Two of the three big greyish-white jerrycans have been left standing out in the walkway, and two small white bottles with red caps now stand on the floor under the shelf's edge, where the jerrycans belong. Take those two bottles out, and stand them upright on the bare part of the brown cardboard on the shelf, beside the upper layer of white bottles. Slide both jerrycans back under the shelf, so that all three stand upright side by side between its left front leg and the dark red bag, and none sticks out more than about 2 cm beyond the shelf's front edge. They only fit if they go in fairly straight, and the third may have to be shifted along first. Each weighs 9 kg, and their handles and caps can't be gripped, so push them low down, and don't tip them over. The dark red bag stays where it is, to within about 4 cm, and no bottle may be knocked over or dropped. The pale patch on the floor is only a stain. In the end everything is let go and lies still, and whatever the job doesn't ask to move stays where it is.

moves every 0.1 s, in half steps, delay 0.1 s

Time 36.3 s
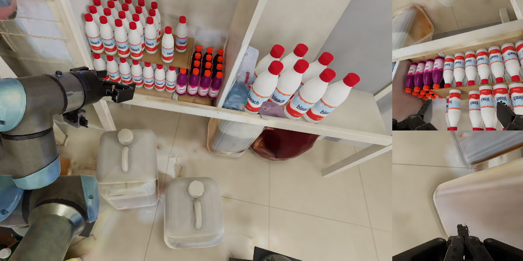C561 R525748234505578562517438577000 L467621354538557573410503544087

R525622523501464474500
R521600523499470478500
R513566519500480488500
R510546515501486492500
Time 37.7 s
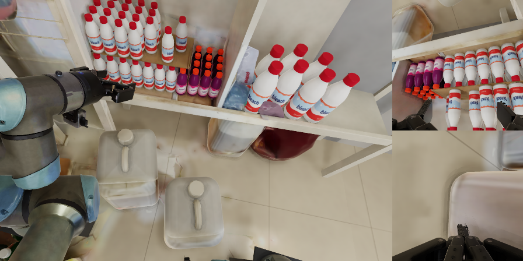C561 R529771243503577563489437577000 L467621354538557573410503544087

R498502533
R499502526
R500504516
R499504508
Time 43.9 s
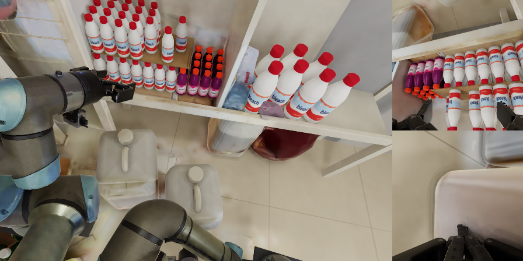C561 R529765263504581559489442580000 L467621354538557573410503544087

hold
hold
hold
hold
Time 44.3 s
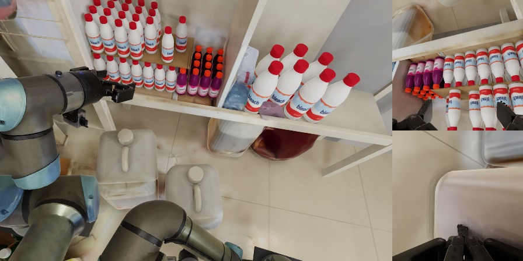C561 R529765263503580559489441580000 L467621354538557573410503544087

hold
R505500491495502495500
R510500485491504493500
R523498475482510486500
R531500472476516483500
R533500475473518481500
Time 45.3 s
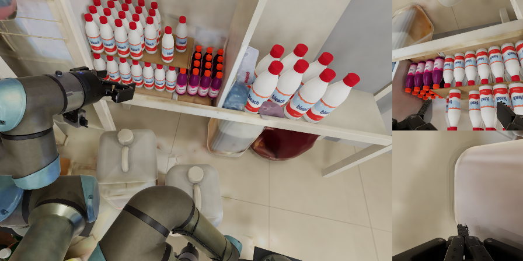C561 R537765257526588539493461592000 L467621354538557573410503544087

R501498508
R497498508
R497496510
R496496513
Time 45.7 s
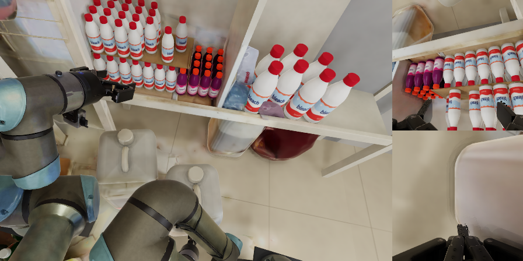C561 R537765258526589537493463593000 L467621354538557573410503544087

R494494515500502500500
R494494517
R492494519498502502500
R492494519
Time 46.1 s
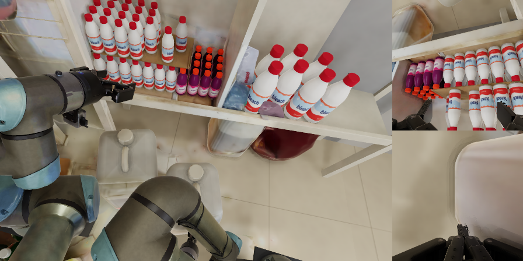C561 R537765260527589537494464593000 L467621354538557573410503544087

R491494521498504502500
R491496521
R491496523
R493496521
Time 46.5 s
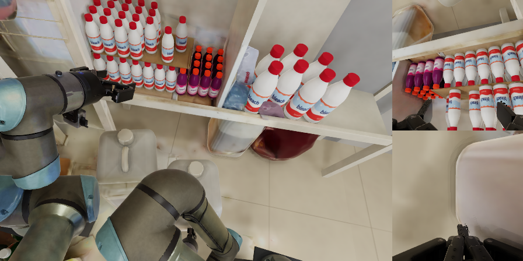C561 R536764263527590535495465593000 L467621354538557573410503544087

R493496521500502502500
R493496523
R491496523
R491496523500502502500
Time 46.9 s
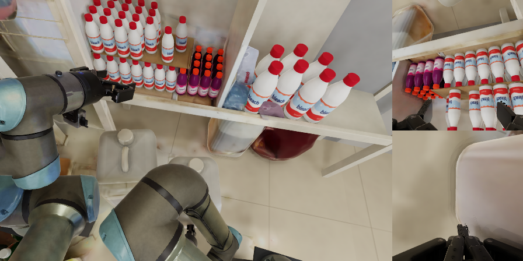C561 R536764266527590535496465594000 L467621354538557573410503544087

R491494523
R491494525500504502500
R493496523
R491496525
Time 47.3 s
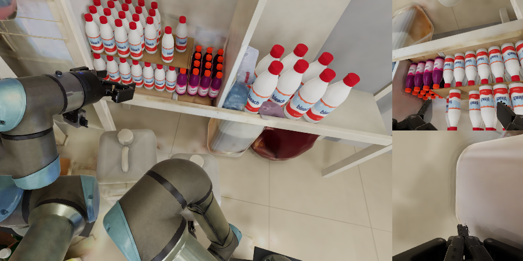C561 R535763270528590534497466594000 L467621354538557573410503544087

R493496523
R491494525500502500500
R493496525
R492496527
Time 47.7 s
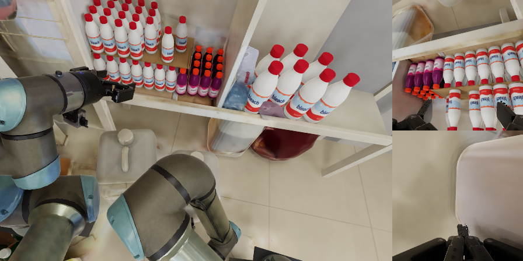C561 R534763273529590533497466594000 L467621354538557573410503544087

R494496527500502502500
R492494527
R494494527
R492494527502502502500
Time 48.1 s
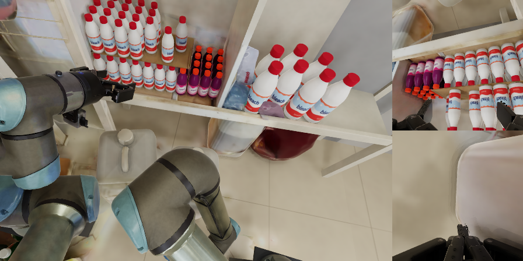C561 R534763276529590532498467594000 L467621354538557573410503544087

R494496527
R492494529
R496494529500504502500
R494494529
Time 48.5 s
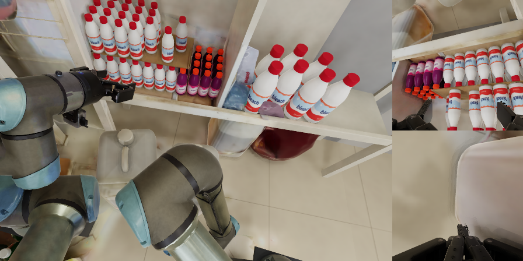C561 R533762281529590532499467594000 L467621354538557573410503544087

R494496529
R492496527
R494494529
R494494529
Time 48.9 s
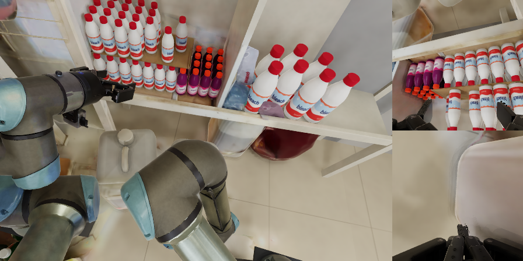C561 R533762284529590532500467594000 L467621354538557573410503544087

R494494531502502502500
R493494525
R495496523
R496496515
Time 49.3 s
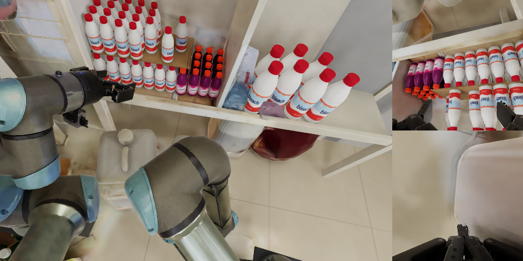C561 R532761288529590532501467594000 L467621354538557573410503544087

R496496513
R497496506
R497496506
R497496506
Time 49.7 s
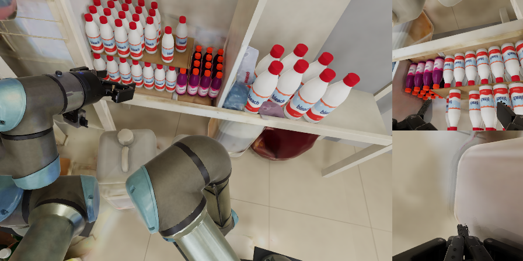C561 R532761288529590532501467594000 L467621354538557573410503544087

R497496506
R497496506
R497496506
R497504496502504500500
R498510484
R505544477502508500500
R514576472500510500500
R520592485500512500500
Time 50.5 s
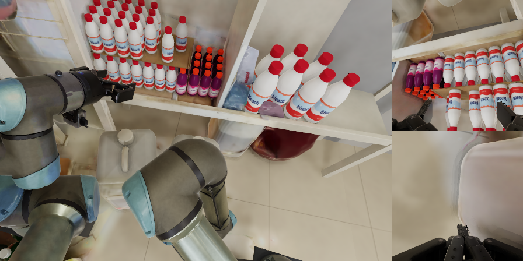C561 R533768285530590531505466594000 L467621354538557573410503544087

R520586495500512500500
R515560510500508500500
R512540513500506500500
R506514515
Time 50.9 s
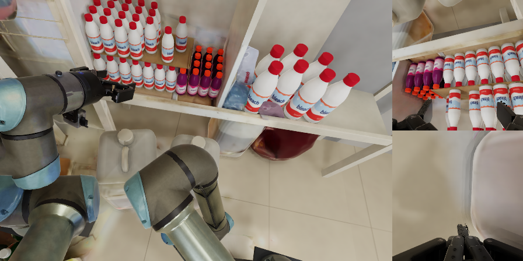C561 R535780286532590529510466593000 L467621354538557573410503544087

R504504514
R504496514
R504494516500498500500
R505494520
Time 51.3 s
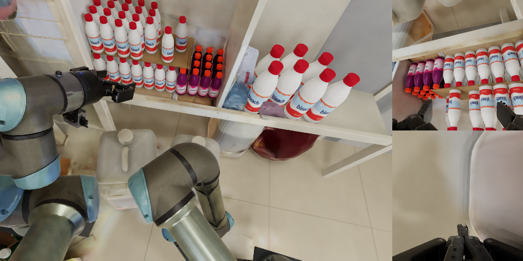C561 R537781287533590529510466594000 L467621354538557573410503544087

R503492522
R503492526502498502500
R502494528
R502494532503496504500
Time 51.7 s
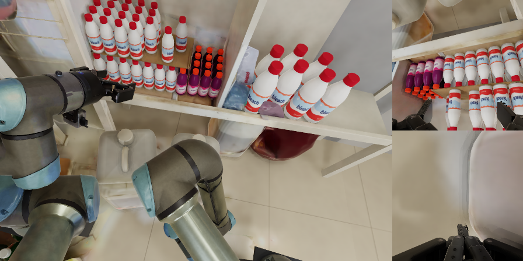C561 R538780290532590529508467594000 L467621354538557573410503544087

R504496530
R504494532502496502500
R504496530
R501496534
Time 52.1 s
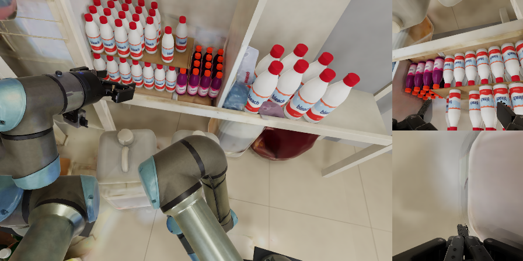C561 R539780294531590530506467594000 L467621354538557573410503544087

R501494536502498502500
R499492536
R499492534
R497494535
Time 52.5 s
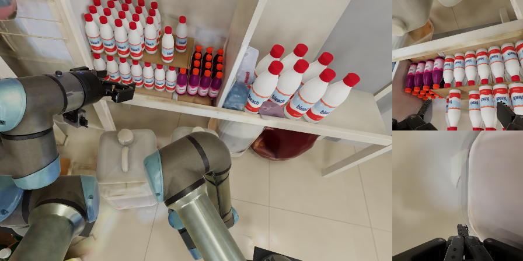C561 R540779299531590530505467594000 L467621354538557573410503544087

R497494535
R497494535502498502500
R495492535
R495492535
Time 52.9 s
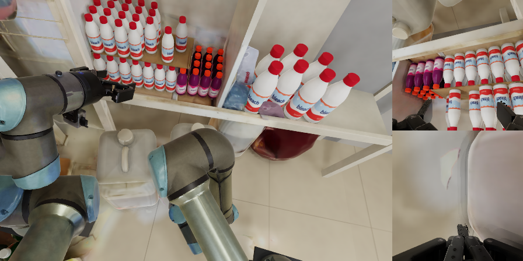C561 R540779303531590531504467594000 L467621354538557573410503544087

R493492537
R493494537
R493494535
R492494533
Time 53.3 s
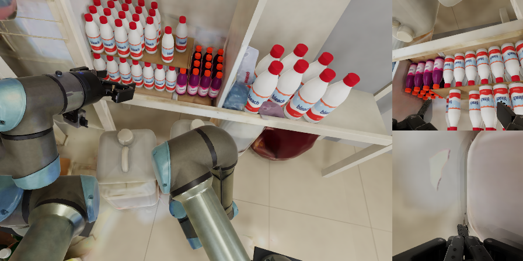C561 R540778308531590531504467594000 L467621354538557573410503544087

R490492534
R491492536
R491492536
R491492536502502502500
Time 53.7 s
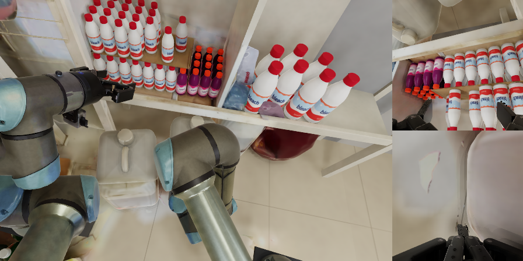C561 R539778313531590531504467594000 L467621354538557573410503544087

R490492534
R492494529
R493494525
R494494517
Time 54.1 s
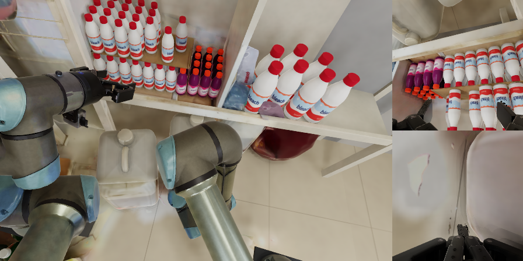C561 R538777316531590530504467594000 L467621354538557573410503544087

R496494515
R495496511
R495496511
R495496511
R497496510
R497496510
R497496510
R490500497503502506500
R483504482503500510500
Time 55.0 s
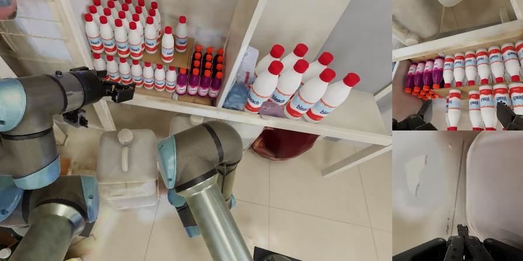C561 R538777317531590531505467594000 L467621354538557573410503544087

R467518482505496520500
R458532485501492526500
R460532503501492526500
R469522512501496520500
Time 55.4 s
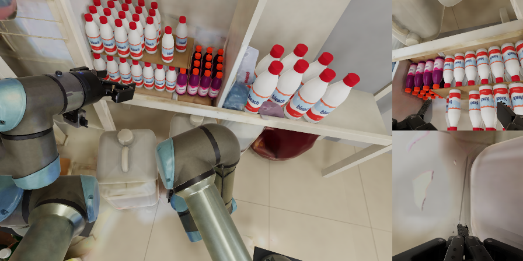C561 R531781315517593534507465593000 L467621354538557573410503544087

R486510516501498510500
R492502513
R498498512
R496496513
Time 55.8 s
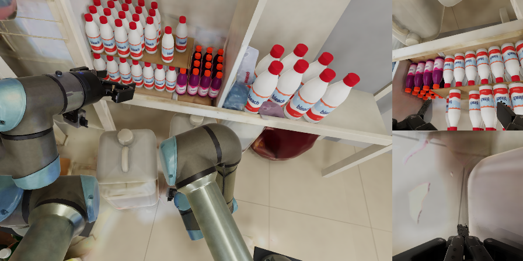C561 R530782317513593534507465593000 L467621354538557573410503544087

R494494517501502504500
R493494521
R490494528503502506500
R490492534503502506500
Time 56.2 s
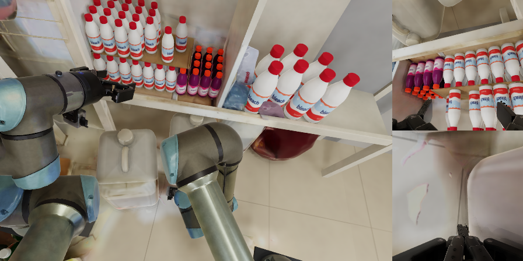C561 R529782319512593533508466594000 L467621354538557573410503544087

R489492536503502508500
R491492538503502508500
R489492538503502506500
R491492538503502504500
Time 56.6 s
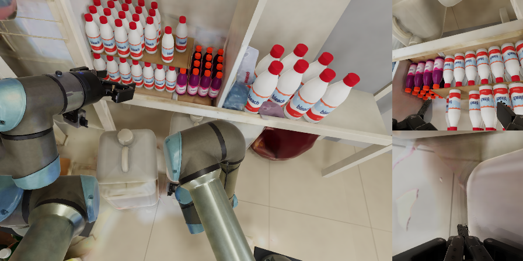C561 R528782323509594534510466593000 L467621354538557573410503544087

R491490536503504504500
R493490535503504504500
R493490535503502504500
R493492539503502504500
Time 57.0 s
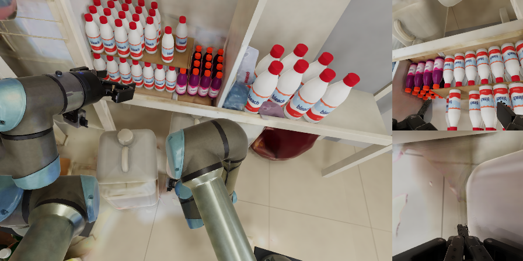C561 R527782327509594533512466593000 L467621354538557573410503544087

R493492539
R493492537503504504500
R495490537
R495490537
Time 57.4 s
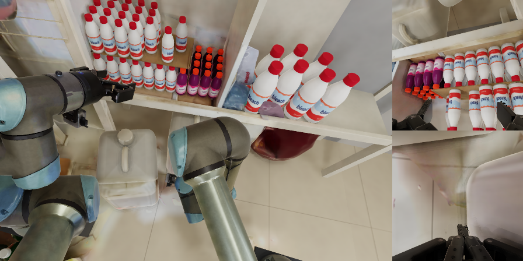C561 R526781332508594533513466593000 L467621354538557573410503544087

R497490539503502504500
R495490537
R497490537
R495490537
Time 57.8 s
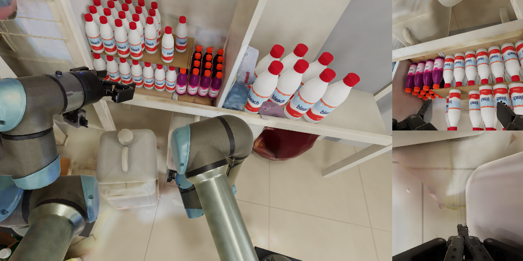C561 R525781337507594533514466593000 L467621354538557573410503544087

R497490537502502502500
R497490537
R497490537504504501500
R497490539
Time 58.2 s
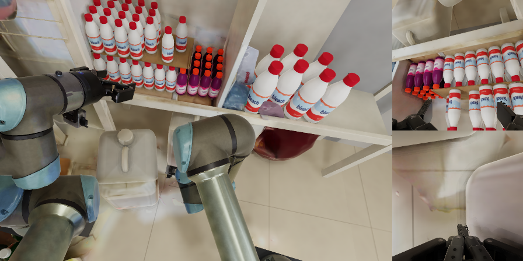C561 R525780342507594533515466593000 L467621354538557573410503544087

R497490539
R501490538
R501488538
R501488538502504502500
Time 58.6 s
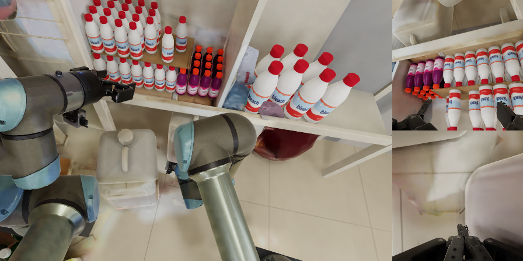C561 R525780346508594534516465592000 L467621354538557573410503544087

R499488538
R497490539
R499490536
R499490536
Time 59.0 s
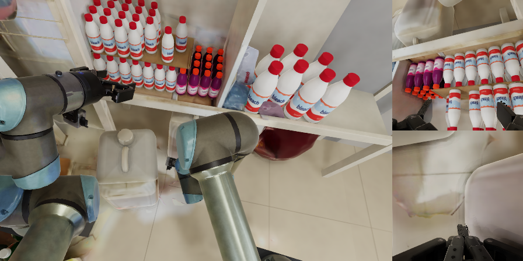C561 R525779351508594534517465592000 L467621354538557573410503544087

R500490532
R500490528
R499490520
R498492516
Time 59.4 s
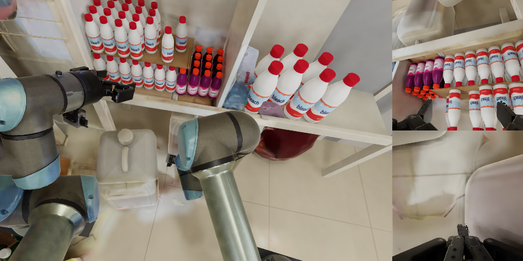C561 R525779354508594534517465592000 L467621354538557573410503544087

R498492512
R498492512
R500492512
R500492512
R500492512
R499492510
R499494496502504502500
R502498484502508502500
R517508478502516500500
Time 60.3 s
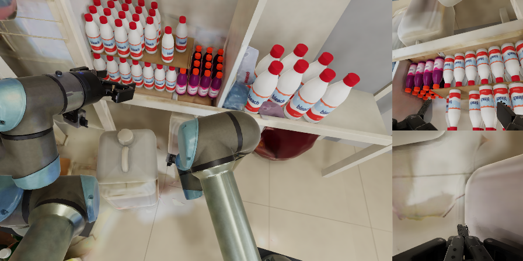C561 R525778353508594534520465592000 L467621354538557573410503544087

R531520476500522500500
R535522489500520500500
R529516504500514500500
R518506514
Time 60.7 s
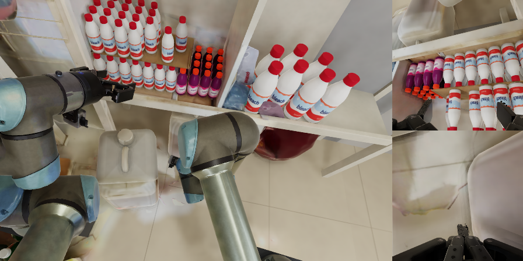C561 R529781351512593534529465589000 L467621354538557573410503544087

R512502513
R508498511
R506496513500498500500
R508494517
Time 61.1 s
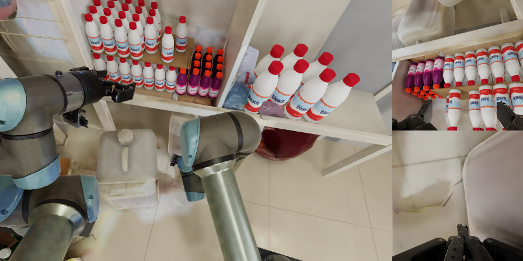C561 R531782352513594533530465589000 L467621354538557573410503544087

R511492523500496502500
R512490529502496502500
R512490531502494502500
R510490533
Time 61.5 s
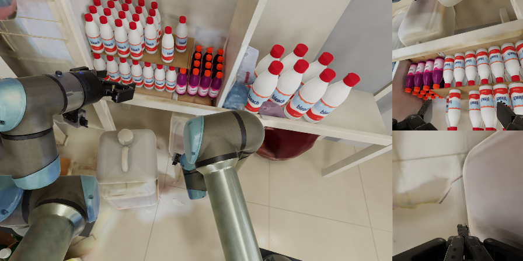C561 R534782355512594533527465590000 L467621354538557573410503544087

R511490535502496502500
R511490537502496502500
R511488537502494502500
R511488537502494502500
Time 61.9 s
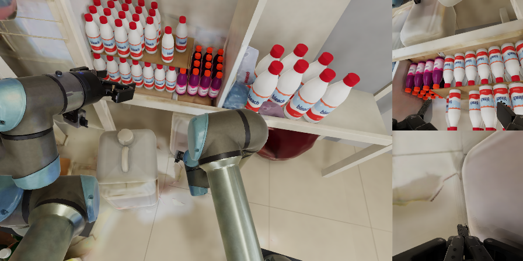C561 R536781359511594533524466591000 L467621354538557573410503544087

R511488537502494502500
R511488539504494501500
R511488539504494501500
R509488535
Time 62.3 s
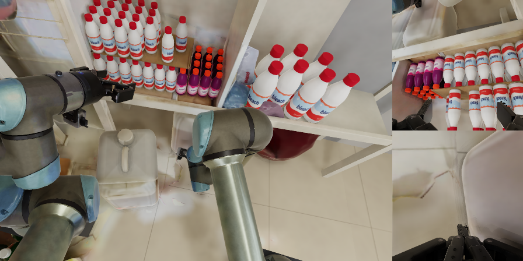C561 R538781363509594533521465592000 L467621354538557573410503544087

R508490531502496502500
R503492522
R502492518
R498492512
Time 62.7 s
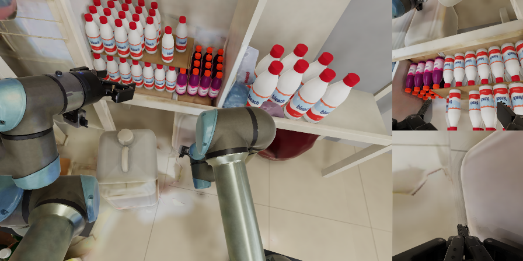C561 R539780366509594533519466592000 L467621354538557573410503544087

R497492510
R497492510
R497492510
R497492510
R497492510
R497490496
R496488482
R487482445504500499500
R481484416504498499500
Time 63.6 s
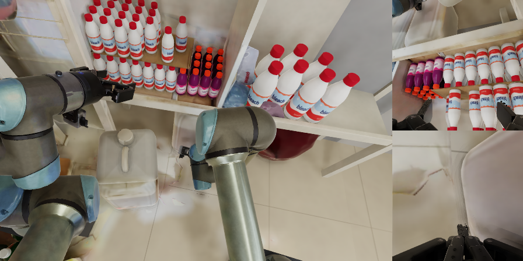C561 R539779364508594534519465592000 L467621354538557573410503544087

R472478383506496499500
R468476369508494501500
R464478351506494503500
R468482351507494505500
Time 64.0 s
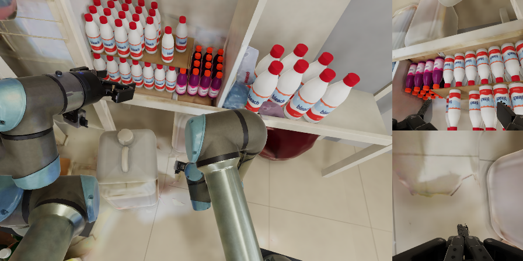C561 R533775339507592539517460590000 L467621354538557573410503544087

R466484351503496508500
R464486351501498508500
R447492356497496508500
R435496359495492507500
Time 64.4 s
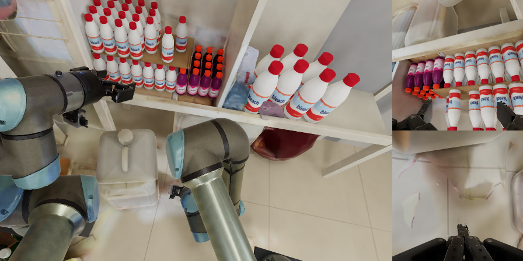C561 R526772312501592540517460590000 L467621354538557573410503544087

R409502377494488503500
R396508389494486499500
R377514411496488497500
R370514420497490494500
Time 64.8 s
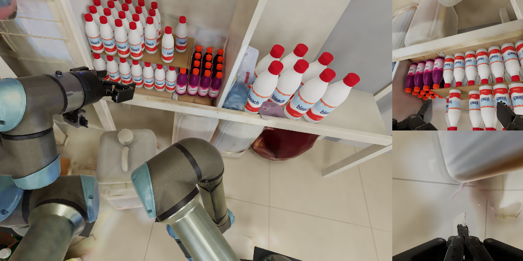C561 R508774291498593536509464593000 L467621354538557573410503544087

R364518431499492492500
R364522433499492492500
R371536442499492492500
R378544450499494492500
